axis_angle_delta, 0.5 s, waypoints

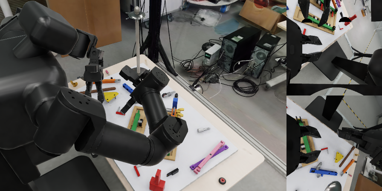R 341 96 96, -31 40 -86, 87 49 -8, 60. L 215 166 120, -33 -49 -81, -80 60 -3, 33. Camera -52 -630 977, 40 59 -70, 83 -56 0

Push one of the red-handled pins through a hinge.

right position: 1.5 4.8 -1.8; rotation: 0.03 -0.06 1.00 10.7; gripper: 6.0
left position: 0.0 0.0 0.0; rotation: -0.97 -0.25 -0.02 0.1; gripper: 3.4
